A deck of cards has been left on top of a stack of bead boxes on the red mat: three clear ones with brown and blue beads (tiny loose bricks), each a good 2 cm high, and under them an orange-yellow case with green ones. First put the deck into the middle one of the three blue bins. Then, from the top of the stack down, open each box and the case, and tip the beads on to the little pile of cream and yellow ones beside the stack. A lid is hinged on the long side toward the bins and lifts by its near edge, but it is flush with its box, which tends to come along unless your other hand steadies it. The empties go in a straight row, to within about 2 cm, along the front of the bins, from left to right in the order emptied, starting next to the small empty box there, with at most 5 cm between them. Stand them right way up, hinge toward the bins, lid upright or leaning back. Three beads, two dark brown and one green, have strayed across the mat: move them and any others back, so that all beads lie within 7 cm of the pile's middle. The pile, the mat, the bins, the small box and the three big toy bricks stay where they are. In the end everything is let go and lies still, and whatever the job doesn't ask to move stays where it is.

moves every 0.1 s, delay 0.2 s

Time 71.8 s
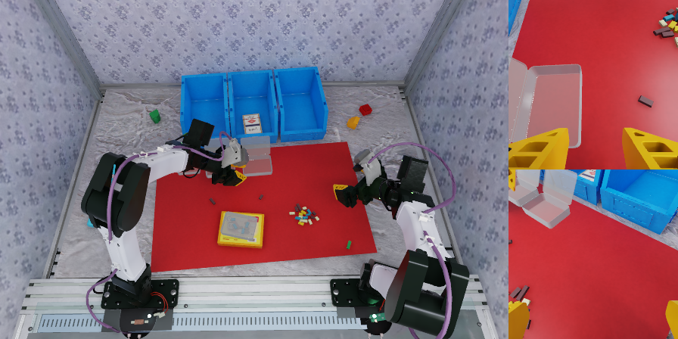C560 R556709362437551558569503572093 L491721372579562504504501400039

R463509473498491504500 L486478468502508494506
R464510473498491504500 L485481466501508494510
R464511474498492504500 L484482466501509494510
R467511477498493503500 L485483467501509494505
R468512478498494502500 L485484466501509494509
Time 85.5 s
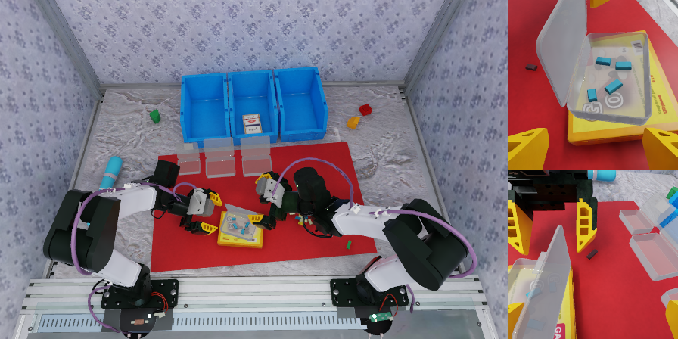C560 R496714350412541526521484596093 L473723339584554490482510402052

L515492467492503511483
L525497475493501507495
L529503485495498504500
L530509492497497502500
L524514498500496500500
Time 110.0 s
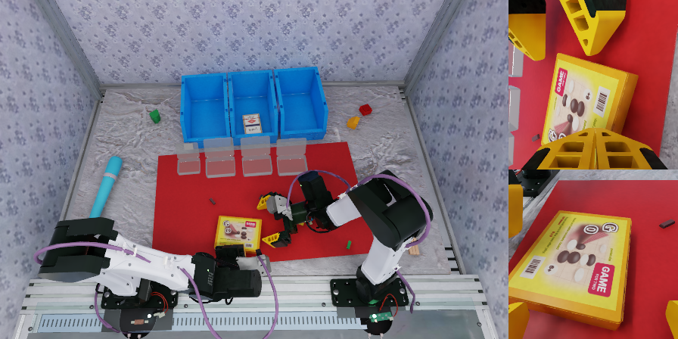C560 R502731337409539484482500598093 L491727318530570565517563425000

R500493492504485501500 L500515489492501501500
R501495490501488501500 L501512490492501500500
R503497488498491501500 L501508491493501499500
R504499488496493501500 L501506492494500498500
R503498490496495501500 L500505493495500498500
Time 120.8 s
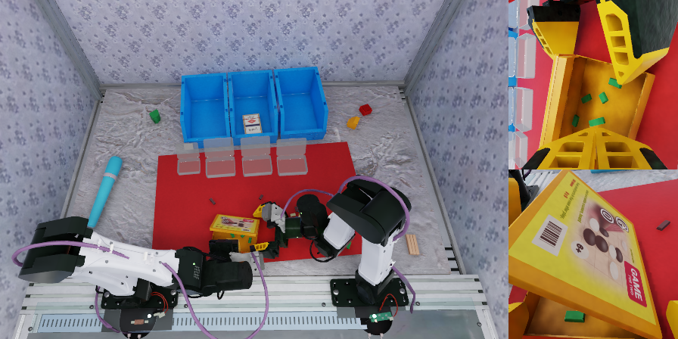C560 R496732333405531504507510599094 L488722321533569565513565425000

R502514498496502497500 L504494511
R503514497495502497500 L500491515503501499500
R503514497495502496500 L495487520506501498500
R503515497494502496500 L493484525506502498500
R503515497494502496500 L494479528506502497500
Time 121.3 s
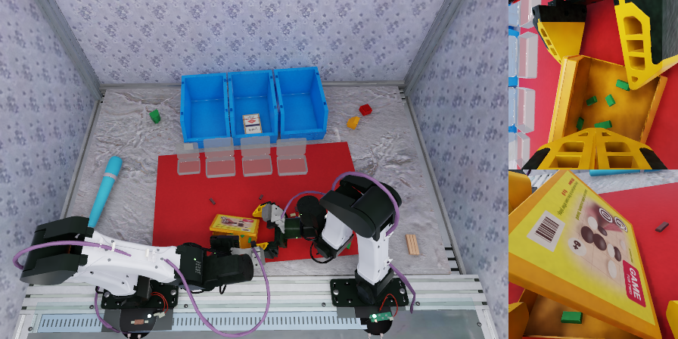C560 R495731333404529504507508599094 L487722326531568566512567426000

R503514496494501496500 L497480530505502496500
R503514496495501496500 L497485530505503497500
R503513496496501495500 L497490515497507494514
R503513496496501495500 L498490500490512490507
R504512496497501495500 L501488488485515486506
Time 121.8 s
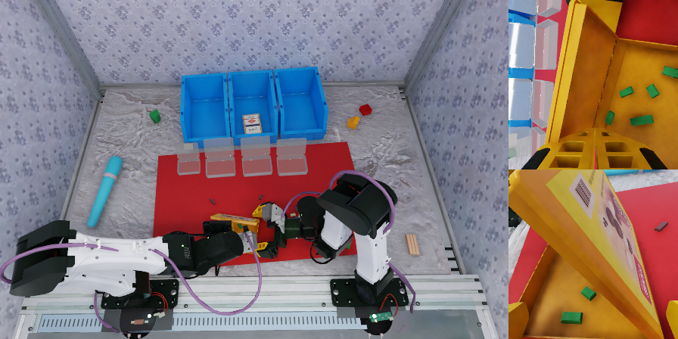C560 R495732333404527505508510599094 L482720335532567567514567427006

R504512496497500495500 L499491483482517486500
R504512496497500495500 L495499479480518489500
R504512497497500495500 L492504476478519491500
R504503497498500496500 L491505474478520491506
R505495497498500496500 L492504473478521490506
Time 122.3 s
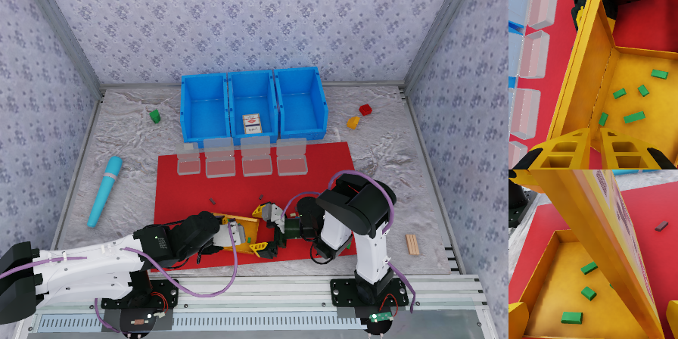C560 R495732333404528505508510599094 L480717332550571549515549414007

R514484496502499494500 L492505472478522489507
R523474496508498493500 L493504471478522488500
R521474497509497496500 L497502473484520489500
R509471500512496497500 L500500475487519489500
R500476499510494495500 L502500478489518490505
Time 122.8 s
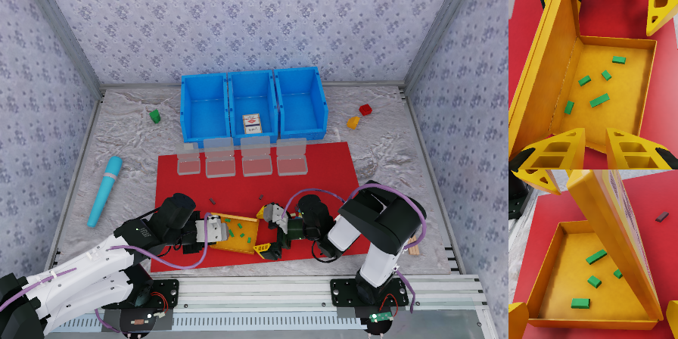C560 R499727333407535507510506599094 L474720327563574522508523403014

R495470502512494496500 L501500482490515490500
R490462506514495499500 L500500485491513491500
R491467505512496501500 L500500485492512493500
R491472504509497502500 L502500487492511493500
R490473506507498504500 L503500489493511492500
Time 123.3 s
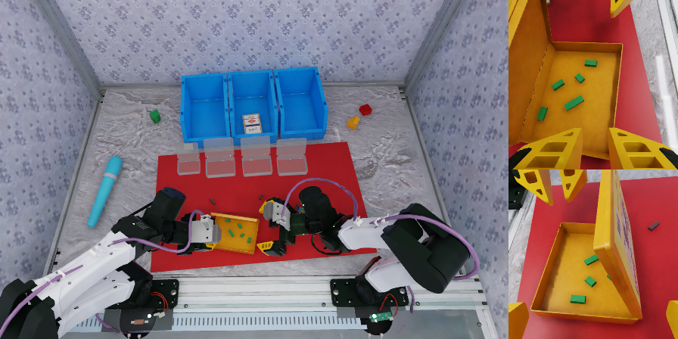C560 R500724332412546506506498600094 L474721322571570505497510401018

R487468507508498507500 L504499492493510492500
R485463509508498509500 L504498493493509491500
R483461509508498510500 L505496494494509491500
R483460509508498511500 L505495496495509490500
R485462508508498511500 L506491498498507491500
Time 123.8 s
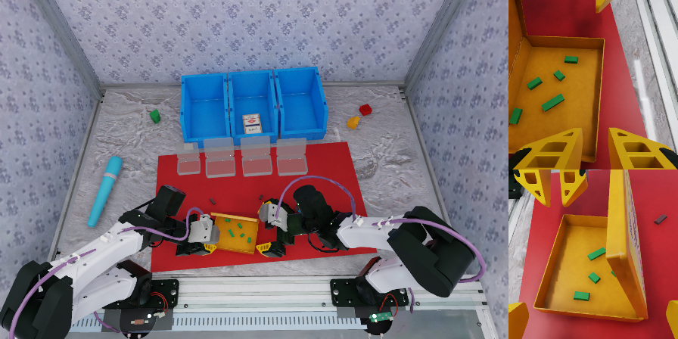C560 R499724332414551505505499600094 L473725320572569492491498400018

R488465508508498511500 L506488499500506491500
R489466508507499511500 L506486501502505492500
R489466508507499511500 L505486502503504492500
R489466508507499511500 L505487502502503493500
R489465508507498511500 L505487503502503493500
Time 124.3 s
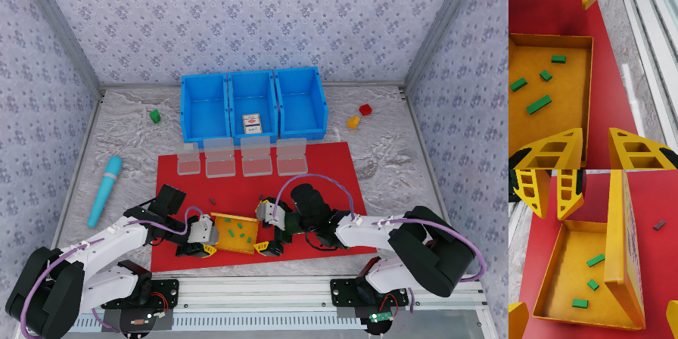C560 R498723332414551505505498600094 L473726319573567487487495401018

R490468507507498511500 L504488502502502494500
R493475504505498509500 L504490503502502496500
R496485501503498506500 L503493502
R497491500501499504500 L501496501
R498495500
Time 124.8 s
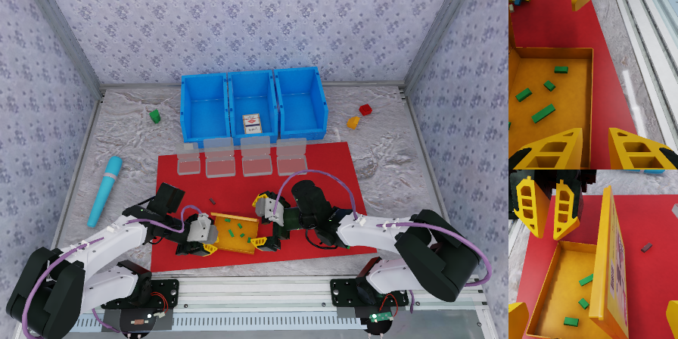C560 R496716334410544507504492600094 L475723319577562487484498401018

R499497500
hold
hold
hold
hold
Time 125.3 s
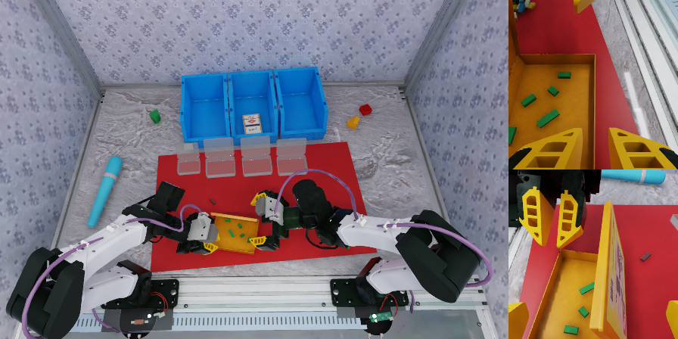C560 R495715334409541507503491600094 L475723320577562486484499401018

hold
R501501502 L506508500
R500500504 L512516500500501501500
R500499505 L516524499
R499498506 L517531498
R500499507 L510531500500497502500
R500501506 L506526504502496501500
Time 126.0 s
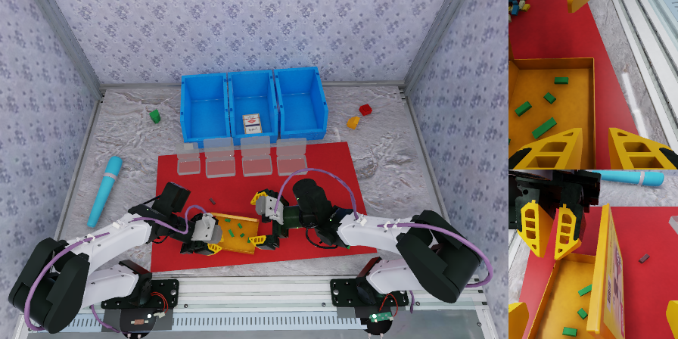C560 R495713335409540507504491600094 L478727318577562483481496402018

R501503506 L503518506503496500500
R501505505498500497500 L501512504503498500500
R501507504498500496500 L500508503
R501509503497500495500 L499508501
R502510504497500495500 L498509500
